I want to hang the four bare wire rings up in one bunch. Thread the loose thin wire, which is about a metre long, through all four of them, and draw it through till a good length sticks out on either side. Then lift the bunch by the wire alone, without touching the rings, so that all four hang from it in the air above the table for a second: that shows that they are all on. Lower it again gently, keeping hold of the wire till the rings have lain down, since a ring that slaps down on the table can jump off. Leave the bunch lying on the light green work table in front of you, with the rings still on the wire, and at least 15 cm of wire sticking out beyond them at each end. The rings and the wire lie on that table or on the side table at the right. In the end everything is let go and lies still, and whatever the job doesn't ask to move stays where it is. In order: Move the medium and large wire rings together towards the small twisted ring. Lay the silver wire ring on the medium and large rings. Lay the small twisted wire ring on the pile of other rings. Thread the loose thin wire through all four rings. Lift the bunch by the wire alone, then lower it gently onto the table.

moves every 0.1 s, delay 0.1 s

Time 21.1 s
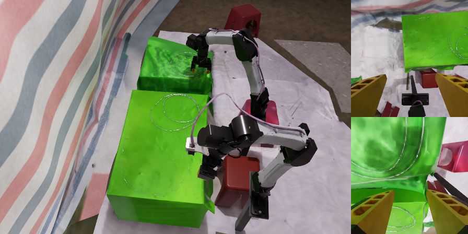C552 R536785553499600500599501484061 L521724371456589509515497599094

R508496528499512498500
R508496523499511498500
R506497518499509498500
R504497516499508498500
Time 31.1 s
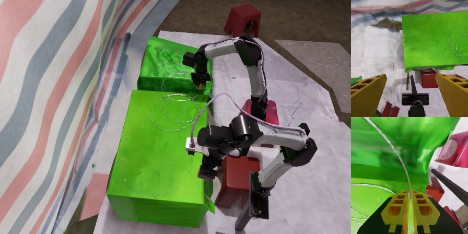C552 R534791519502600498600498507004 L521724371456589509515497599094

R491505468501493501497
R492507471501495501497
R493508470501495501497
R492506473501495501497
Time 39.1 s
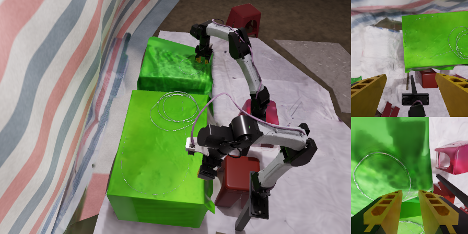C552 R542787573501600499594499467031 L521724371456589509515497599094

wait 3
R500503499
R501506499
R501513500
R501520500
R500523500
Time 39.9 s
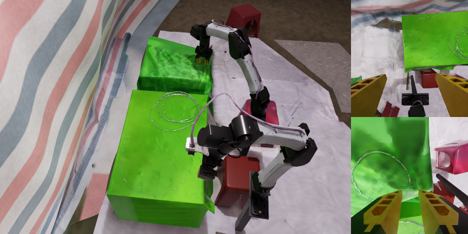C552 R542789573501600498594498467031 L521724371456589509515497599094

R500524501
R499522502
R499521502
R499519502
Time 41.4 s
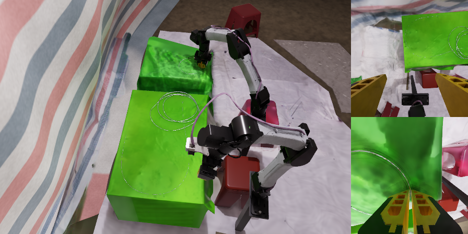C552 R541796574499600499594500467003 L521724371456589509515497599094

R503509498
R503509498
R503503498
R503496498
R503489498
R503481498
R503474499
R501470500
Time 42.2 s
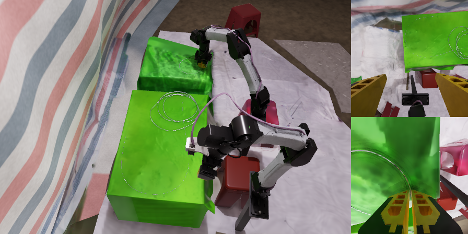C552 R542794573500600498594499467003 L521724371456589509515497599094

R502476500
R503482498
R503486498
R501487500
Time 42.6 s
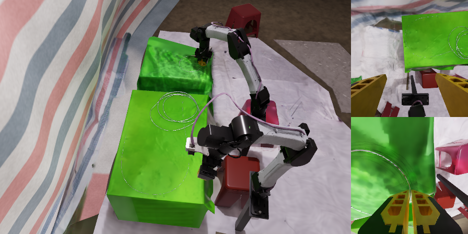C552 R542792573501600497594498467003 L521724371456589509515497599094

R500487501
R500487502
R500487502
R499488502
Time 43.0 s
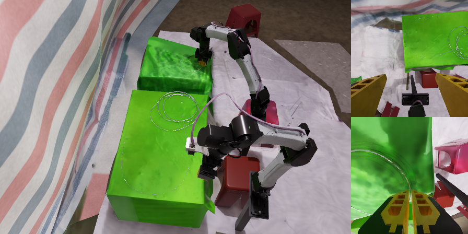C552 R542791573501600497594498467003 L521724371456589509515497599094

R499489502
R499490502
R499492502
R499496501
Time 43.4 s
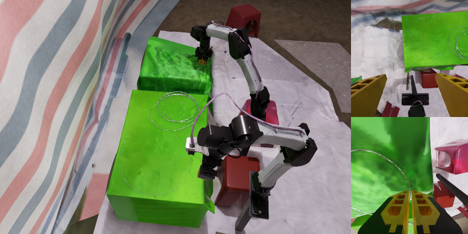C552 R542788573500600498594499467003 L521724371456589509515497599094

hold
R500503500
R501503500
R501503500
R500503500
R500503500
R500502500
R500502500
R500502500
R500503499
R500502500
R501502500
R500502500
R499502495
R498502490
R495502478
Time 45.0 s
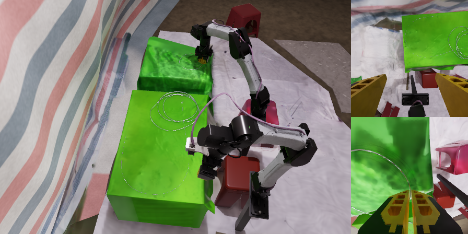C552 R542788573500600498594499467003 L521724371456589509515497599094

R493500468500499500498
R486494460
R480491458503497503498
R481492460504498503498
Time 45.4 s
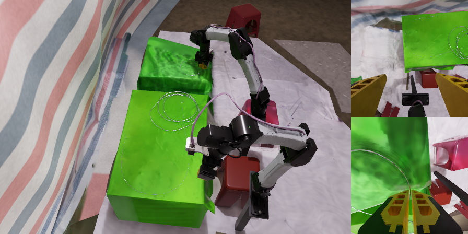C552 R541790561503600496595496470003 L521724371456589509515497599094

R483496460503498503498
R485499460503498502498
R485500459502498502498
R488499471502499502498
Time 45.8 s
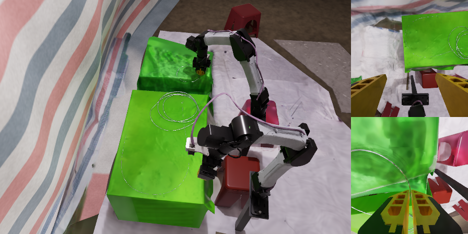C552 R537790547503600496597496475003 L521724371456589509515497599094

R488498470502499503498
R488499467502499503498
R488500458502498502498
R488498467502498502498
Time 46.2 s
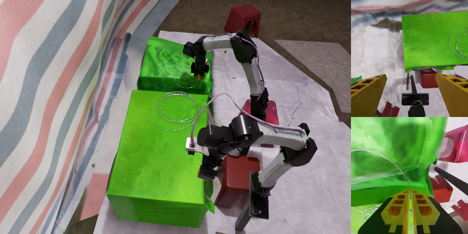C552 R534790537503600497598497479003 L521724371456589509515497599094

R488499467502498502498
R489500467502499502498
R490501460501499502498
R491500467
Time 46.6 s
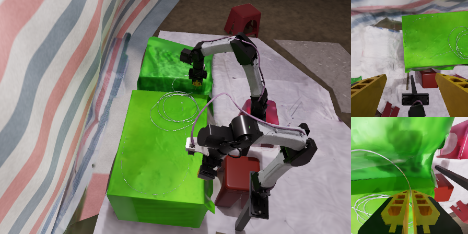C552 R530791526503600498599497483003 L521724371456589509515497599094

R490500467501499502498
R490501465501499502498
R490503459500498502498
R489506456
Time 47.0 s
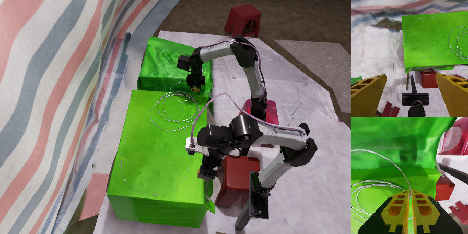C552 R527791515503600499599497487003 L521724371456589509515497599094

R490507462500499502498
R492508469
R494507476
R496509481
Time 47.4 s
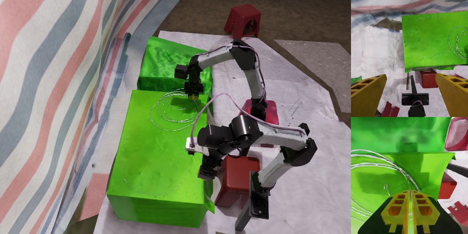C552 R524793505502600499600498490003 L521724371456589509515497599094

R497510484500501501498
R499512486
R499512486
R500512487
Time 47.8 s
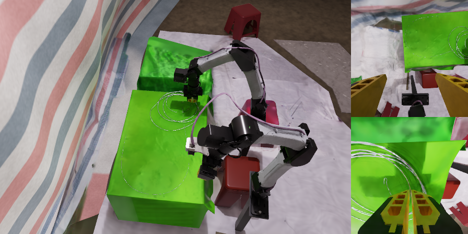C552 R523795501500600500600500490003 L521724371456589509515497599094

R501511490
R502513491
R502515491
R503516491
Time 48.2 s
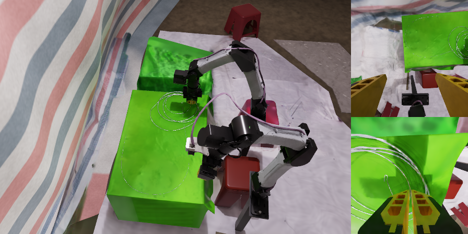C552 R522795500498600500599502490003 L521724371456589509515497599094

R504516491499501497497
R505515493499501497498
R505513494499501497498
R505512494499500497498
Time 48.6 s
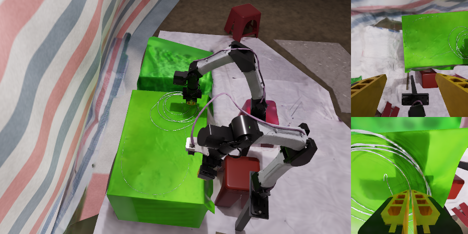C552 R521796499498600500599502490003 L521724371456589509515497599094

R505512494499500497498
R505512494499500497498
R505510495499500497498
R503506497
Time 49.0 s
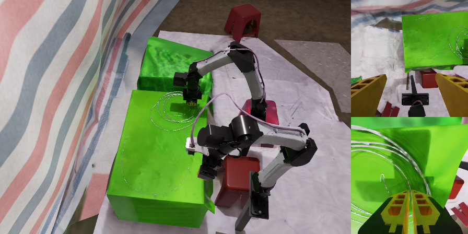C552 R522798498501600499599499490003 L521724371456589509515497599094

R500502499
hold
hold
R500500499500500500514
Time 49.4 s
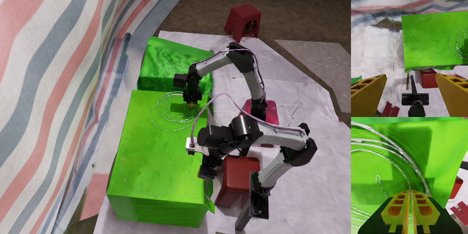C552 R523799498501600499599499490003 L521724371456589509515497599094

R500500499500500500510
R500500499500500500507
hold
hold
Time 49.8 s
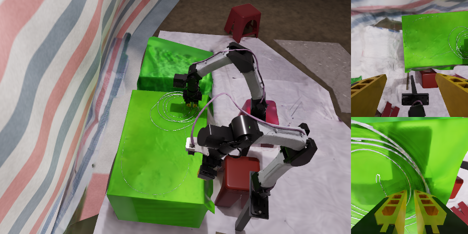C552 R522799498501600499599499490013 L521724371456589509515497599094

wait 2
R501497500
R501494500
R497488500500499500505
R494481499500498500505
R485476497500496500508
R479476496500495500505
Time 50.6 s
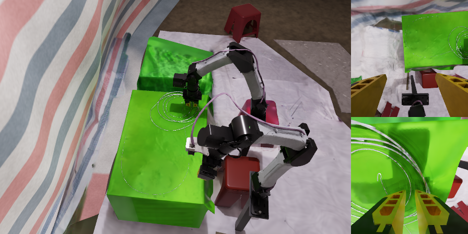C552 R521796497500600499600500490019 L521724371456589509515497599094

R482483495500494499500
R488491496500494497500
R493495496500494496500
R492495498500495497500
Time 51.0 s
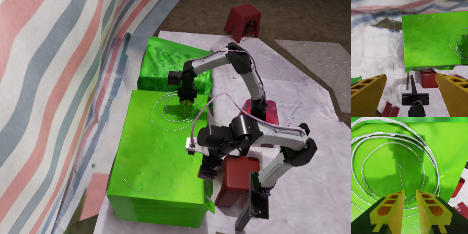C552 R514793496500600499600500494021 L521724371456589509515497599094

R492494498500495498500
R492493498500495499500
R494494499500496499500
R494494499500496499500
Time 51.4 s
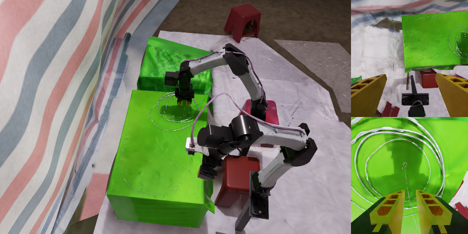C552 R511792495500600499600500497021 L521724371456589509515497599094

R494495499500496499500
R493495499500496499500
R495496499500496499500
R498496499500497499500
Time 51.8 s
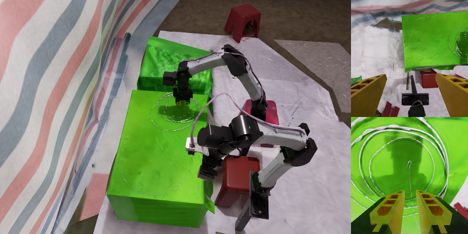C552 R509792495501600499600499499021 L521724371456589509515497599094

R500496500
R500495500
R499495500
R499495500
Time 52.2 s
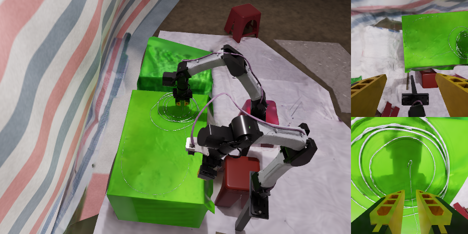C552 R509792495501600499600499500021 L521724371456589509515497599094

R499496500
hold
hold
hold
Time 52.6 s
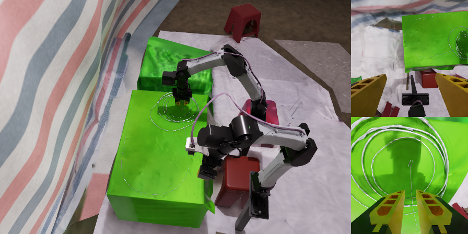C552 R509791495502600499600498501021 L521724371456589509515497599094

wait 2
R500503499
R500507498
R500513498
R500520499
R501519500
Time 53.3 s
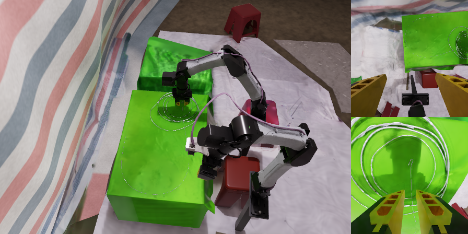C552 R509792494502600499600498502021 L521724371456589509515497599094

R501520501
R499518501
R499516501
R500516501
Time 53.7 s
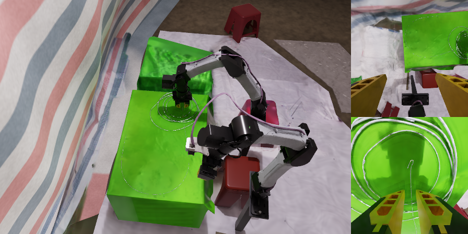C552 R509797494502600499600498502021 L521724371456589509515497599094

R501515501
R501514501
R501515501
R501515501
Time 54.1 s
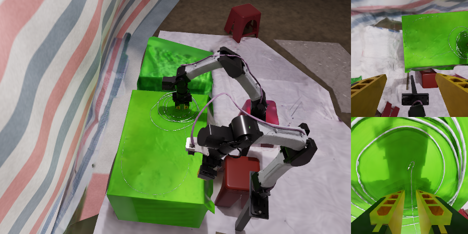C552 R509799494502600499600498502021 L521724371456589509515497599094

R501513501
R502510501
R502510501
R502510501
R502510501
R502510501
R502510501
R502510501
R502510501
R502510501500500501478
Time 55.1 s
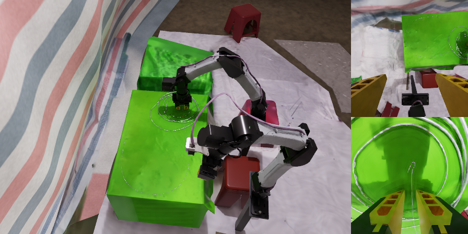C552 R509800494502600499600498502021 L521724371456589509515497599094

R502510501500500501478
R505510500500500499492
R507507500
R507507500
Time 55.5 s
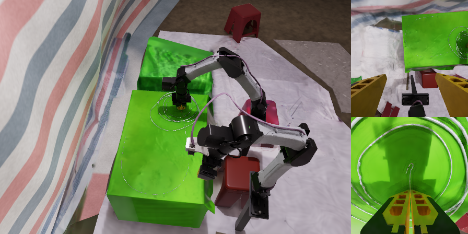C552 R507800494499600499600501502000 L521724371456589509515497599094

R507507500
R507507500
R507507500
R507504500
R507501500501501498500
R507492499504501498500
R507484498506502499500
R507471496511503500500
R505458496515504503500
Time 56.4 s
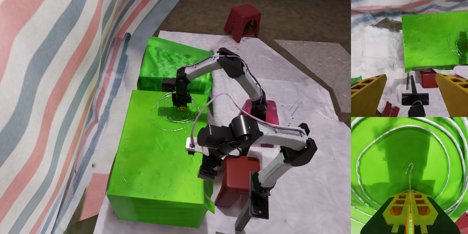C552 R509800493502600503600498503000 L521724371456589509515497599094

R502445496520505506500
R498435497523505510500
R497431499524505513500
R498432501525506514500
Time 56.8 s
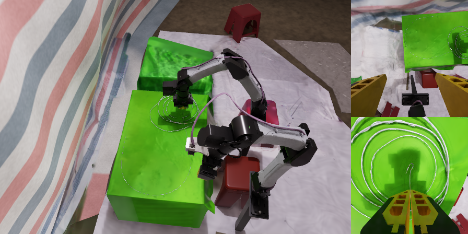C552 R509788488498598521600501503000 L521724371456589509515497599094

R500433503525505516500
R499432503524504519500
R499431502522502522500
R499429501521500524500
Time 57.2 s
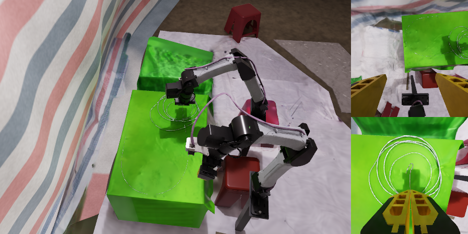C552 R508774484486591540599513506000 L521724371456589509515497599094

R500430500519499525500
R500431498517498526500
R498429496514497527500
R496427496512495529500
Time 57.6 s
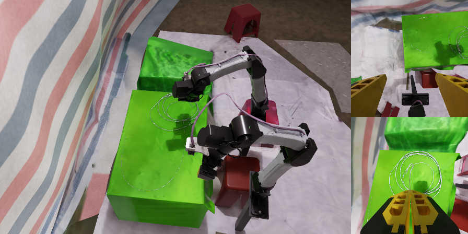C552 R509757480466579551594530516000 L521724371456589509515497599094

R495422498510494529500
R495420500509492529500
R493417504508491528500
R493416505507491527500
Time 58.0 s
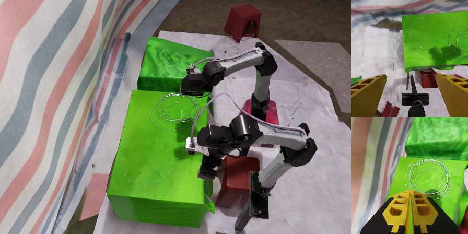C552 R508738477445566551583549527000 L521724371456589509515497599094

R493416506506491525500
R493416506505491523500
R493419505504492521500
R495421506502493520500
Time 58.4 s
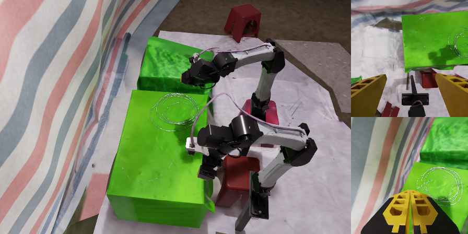C552 R505720477430553547571559539000 L521724371456589509515497599094

R498435505501495517500
R500447506500496515500
R501461506499498512500
R502468506498500510500
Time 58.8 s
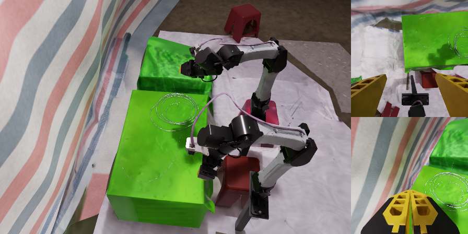C552 R504710477423547544564563545000 L521724371456589509515497599094

R502470506497500510500
R503471506497501510500
R503475506497501509500
R503475507497501509500
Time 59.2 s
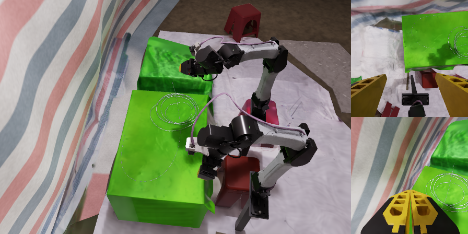C552 R504709476423546544563563545000 L521724371456589509515497599094

R503476506497501509500
R503480504498501508500
R501488501499500505500
R499497500
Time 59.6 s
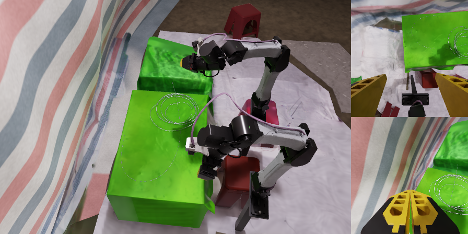C552 R505702478419540543558570543000 L521724371456589509515497599094

R498503500
R498505500
R498505500
R498505500
R498505500
R498505500
R498505500
R498505500
R499504499
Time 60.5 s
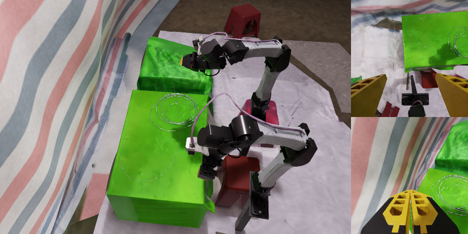C552 R505702478419540543557570543000 L521724371456589509515497599094

R500503499
R500502500
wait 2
R500507504499500498514
R500512507498500496508
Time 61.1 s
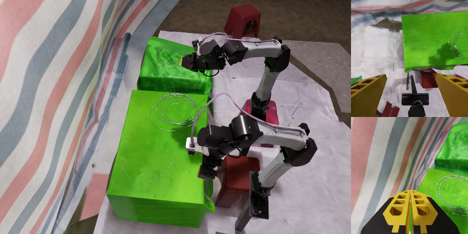C552 R504702478419540543558569543002 L521724371456589509515497599094

R499525516495500493508
R499535520493499490500
R500534517493498490500
R501533515492497491506
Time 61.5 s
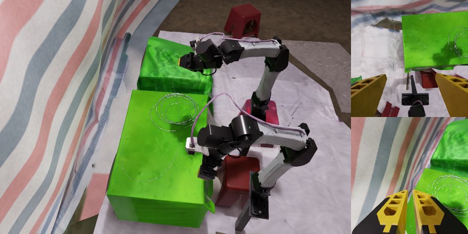C552 R503710486424548544564566539010 L521724371456589509515497599094

R501534514490497491506
R501539519490497489500
R501528513491497492500
R501530512491496492506
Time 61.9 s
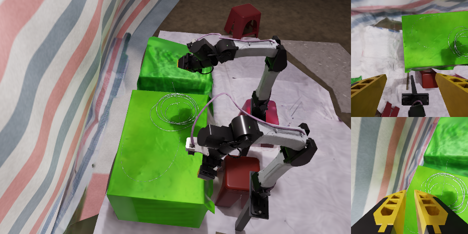C552 R503720494429558540570563533015 L521724371456589509515497599094

R500535512491496490506
R500543517490496488500
R499534513492496490500
R499536511492495490506
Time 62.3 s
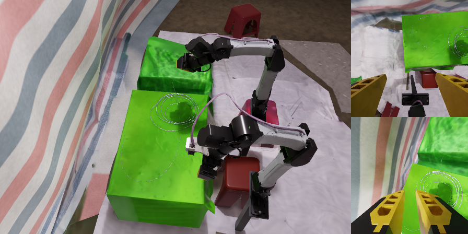C552 R503730501435567536576559528020 L521724371456589509515497599094

R499536511491495490506
R500541516490496488500
R500534513492497490500
R501535512492496490506
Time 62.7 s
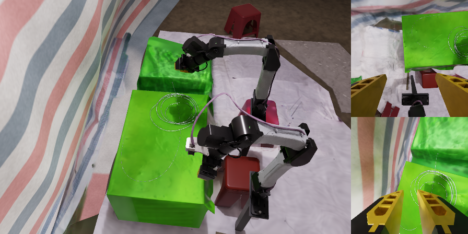C552 R503739508441575530581554525026 L521724371456589509515497599094

R501536512491495489506
R501540516490496488500
R502535513492497489500
R501532511492496490505
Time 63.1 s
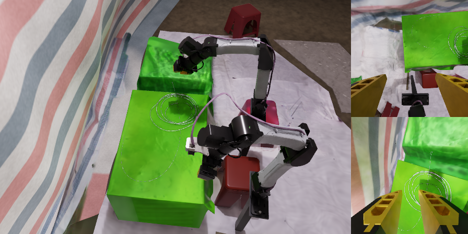C552 R503751514449583524586546521031 L521724371456589509515497599094

R500528512491496491505
R499531517490496491500
R499524514492497492500
R500526512492497492500
